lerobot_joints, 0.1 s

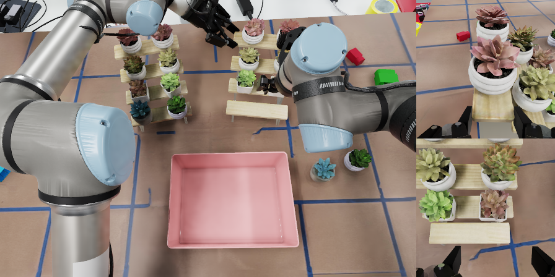R joints 98 -81 114 -144 -96 15, 568 -196 190, 37 -6 -93, -16 -99 0, 84. L joints -99 -146 -45 -79 40 91, 778 -81 178, -12 -76 -64, -99 15 0, 51. Camera 165 -18 802, 41 3 -91, -1 -100 -4
{"right_j1.pos": 97.5, "right_j2.pos": -81.2, "right_j3.pos": 114.0, "right_j4.pos": -144.4, "right_j5.pos": -96.3, "right_j6.pos": 15.2, "right_grip.pos": 96, "left_j1.pos": -98.5, "left_j2.pos": -146.2, "left_j3.pos": -45.5, "left_j4.pos": -78.8, "left_j5.pos": 40.1, "left_j6.pos": 91.0, "left_grip.pos": 59}

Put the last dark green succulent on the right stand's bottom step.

{"right_j1.pos": 93.4, "right_j2.pos": -82.7, "right_j3.pos": 118.3, "right_j4.pos": -147.0, "right_j5.pos": -97.0, "right_j6.pos": 17.4, "right_grip.pos": 96, "left_j1.pos": -98.5, "left_j2.pos": -146.2, "left_j3.pos": -45.5, "left_j4.pos": -78.8, "left_j5.pos": 40.1, "left_j6.pos": 91.0, "left_grip.pos": 13}
